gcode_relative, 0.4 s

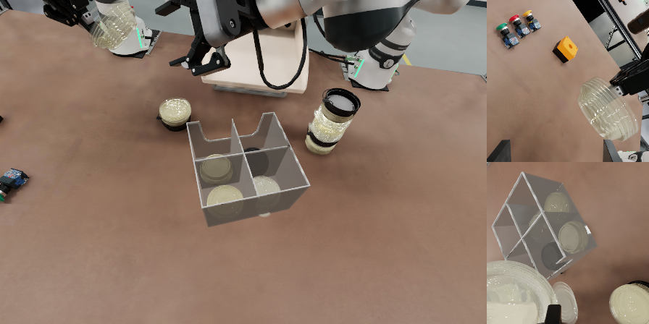R 484 -304 323, 16 68 -71, -20 -69 -70, 1. L 552 -136 363, -18 -83 -53, -60 -33 73, 76. Camera 932 5 567, -59 2 -81, -9 99 9

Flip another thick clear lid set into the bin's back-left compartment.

T1 G91 G1 X-0.5 Y-0.2 Z-0.9 A-0.2 B0.1 C-0.3 S0.0
T2 G91 G1 X-21.1 Y-35.7 Z18.0 A-2.0 B20.2 C6.9 S75.9
